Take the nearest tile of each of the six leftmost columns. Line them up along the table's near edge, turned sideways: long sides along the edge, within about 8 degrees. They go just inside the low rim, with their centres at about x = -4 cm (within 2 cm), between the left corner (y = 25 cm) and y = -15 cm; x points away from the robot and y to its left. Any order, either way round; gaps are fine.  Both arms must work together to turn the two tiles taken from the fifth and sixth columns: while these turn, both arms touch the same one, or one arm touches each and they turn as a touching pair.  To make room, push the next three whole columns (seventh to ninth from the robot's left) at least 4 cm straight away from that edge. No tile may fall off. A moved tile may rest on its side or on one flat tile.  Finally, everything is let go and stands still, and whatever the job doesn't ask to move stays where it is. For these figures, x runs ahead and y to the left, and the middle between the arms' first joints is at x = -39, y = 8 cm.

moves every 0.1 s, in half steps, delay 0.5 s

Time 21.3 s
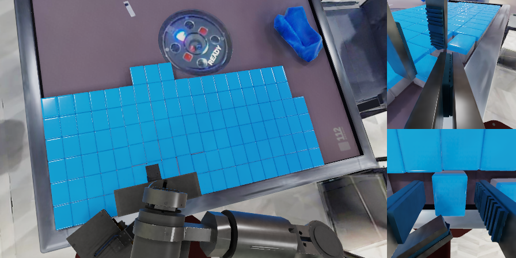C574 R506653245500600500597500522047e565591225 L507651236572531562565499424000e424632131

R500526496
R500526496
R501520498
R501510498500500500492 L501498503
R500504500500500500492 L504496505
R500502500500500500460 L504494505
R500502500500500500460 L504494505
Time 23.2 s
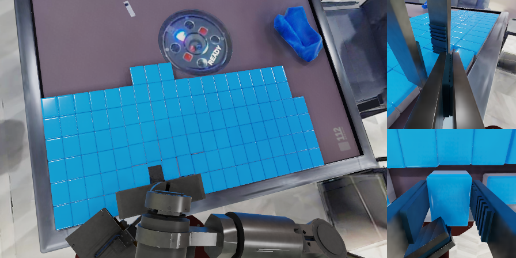C574 R508649245500600501598499522036e565590226 L509644238573529562565499424000e425632132

R513500498500550500490
R516500495500572500490
R520500492500590500490 L500502500
R520500488500596500490 L503502499
R519500485500598500490 L503504499
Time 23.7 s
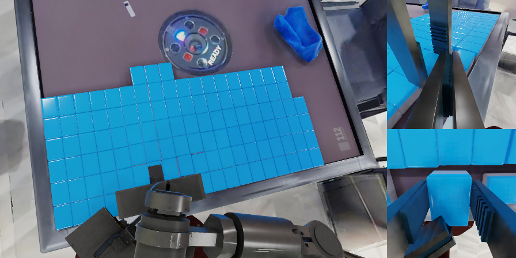C574 R508649244500600500599500517036e565592225 L509644238573529562565500424000e425632133

R516502482500594500490 Le490502506
R511502479500594500490 Le488502505
R506500480500574500490
R503502486500554500490
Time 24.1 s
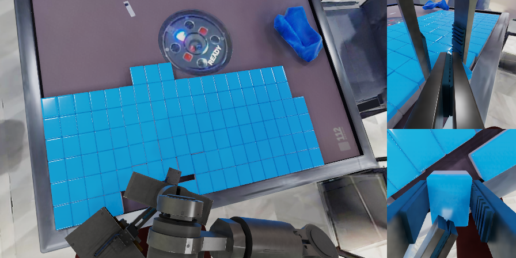C574 R511649243500600500591500458036e566596223 L509644238573529562565500424000e425632133

R501500494500528500490
Re507496508
R504502502e514494516 L494480499
R505504503 L485462499
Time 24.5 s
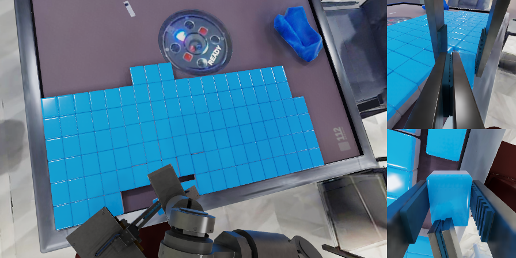C574 R514649239500600500540500408035e565602217 L509644238573529562565499424000e424632134

R491510522 L394494508498510504500
R476514542 L306526516498520504500
R486516527e503480520 L361536515499516506500e280432574
R501520507e516496513 L447524511498512504500e392446559
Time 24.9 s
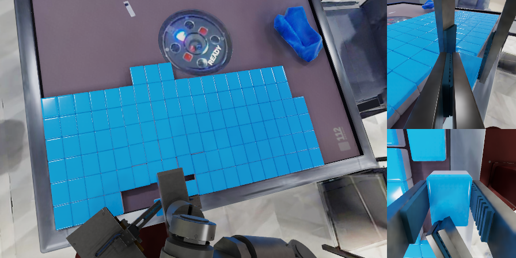C574 R514649237500600500523500403035e565603216 L509644238572530562565499424000e421632134

R505514503 L482520504499512502500
R504504502 L486518502497510501500
L491508504
hold
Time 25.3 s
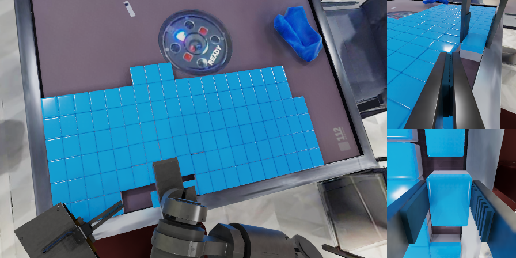C574 R512651242500600500523500403036e565601218 L485646239577533555558500419000e393627142

hold
hold
hold
R508510502 L501510498
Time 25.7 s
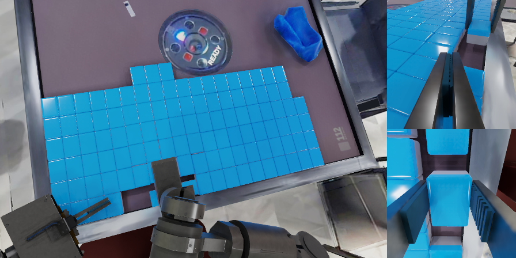C574 R512653242500600500524500403036e566600220 L480650239581534548551499414000e378618152

R515518506 L502522496
R513520505 L503520490
R510518503 L503516486
R506512501e515498510 L504510488
R504508502e512494511 L502504492
R502504501 L512502495
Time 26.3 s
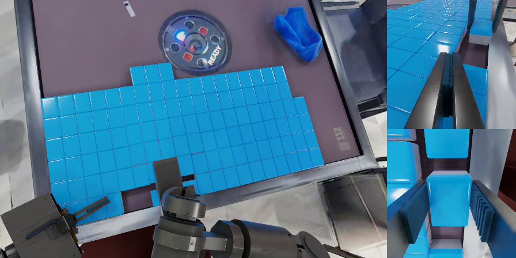C574 R513654242500600500523500403036e567601220 L480651240581535548551500414000e377617153

L522502498e535526485
R500492500500500500514 L525504500e540526485
R501482498500500500505 L526504498
R500470500 L525502500
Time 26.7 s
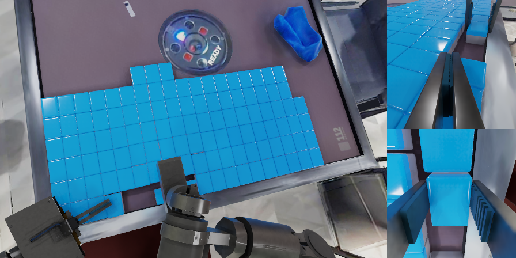C574 R515658243500600500524500403036e570602220 L481653238581533549552501414000e378618152

R499462502500500500495 L525502500
R497478501500492500500 L525502500
R493496501500482500500e502486513 L527502501
R491500500500478500500e503486511 L527502501
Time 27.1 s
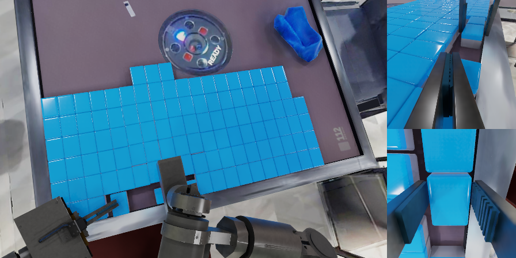C574 R515657243500600500524500403042e570601221 L485653238581533549551500414000e384622150

R489500499500476500500 L525502500
R491502500499478502500 L524500501
R491500500499480502500 L526502502
R491500500500478500500 L521502502
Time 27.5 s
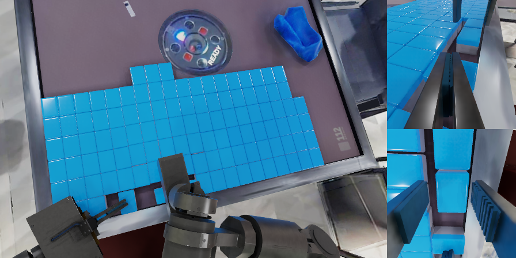C574 R515651243500600500528500404041e570599223 L490653238581533549552501414000e390625149

R490502502500478500500 L518500500
R481502501502458501507 L508484502
R473502499501438503507 L502468505
R467502498501426503500 L465478502e475492496
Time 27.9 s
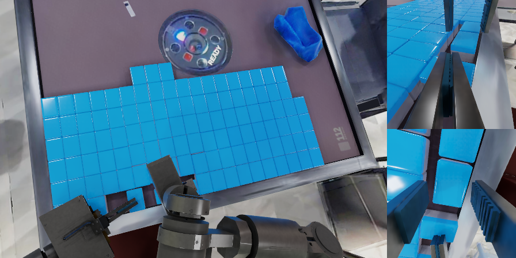C574 R513651243499600500543500410041e569597224 L495653239581534549552500414000e395627149

R464502499501418503500 L428492499e433478494
R464504499502414501500 L413500497
R462504500504412502500e467486490 L416498497
R464502499501420503500e469492486 L416498497
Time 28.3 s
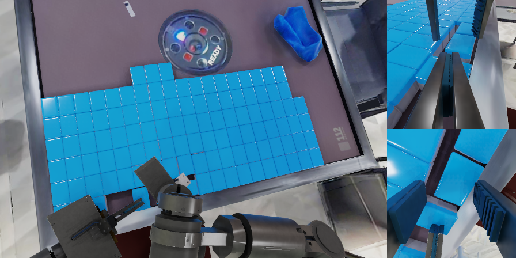C574 R511652243499600500563500422045e568595225 L498653239581535548551500414000e399628149

R469502499501432503500 L414500496
R484502501502464501500 L450500496
L486502502
hold
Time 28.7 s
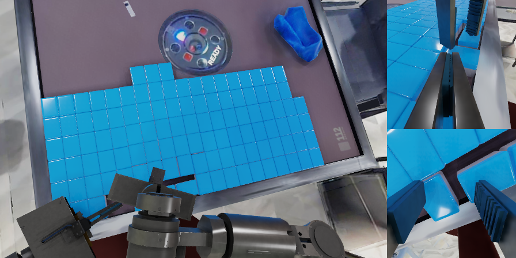C574 R502653243498600500599502483047e563589226 L484650238581535547551499414000e386623149

hold
hold
hold
R502510496 L500512500
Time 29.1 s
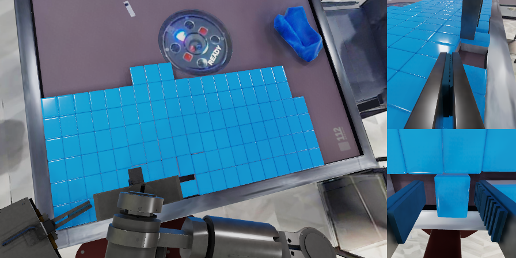C574 R497653243497600499597503522047e559587224 L471650238580535548551500414000e371614149

R504522493501502498500 L499524502
R502522496 L501524494
R500520500 L502520483
R500510500500500500492 L502510488
R501502498500500500492 L502504492
R500502500500500500460 L512504495
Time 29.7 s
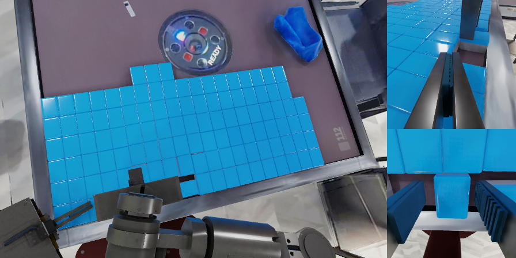C574 R497655242497600499597503522047e559588224 L471652238581535548551500414000e371614150

R500502500500500500460 L522504498
R499488497500500500465 L526504498
R499474497500500500465 L526502498
R502456496500500500465 L526504498
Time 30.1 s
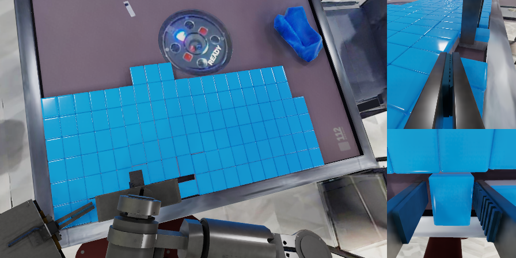C574 R497658242498600499598503521041e559590223 L472653237581533549552500414000e372615149

R502444496 L526504498
R502468496498538499490 L526504498
R502494496498578499490e489516483 L526502498
R503500495499596497490e488520480 L522502498
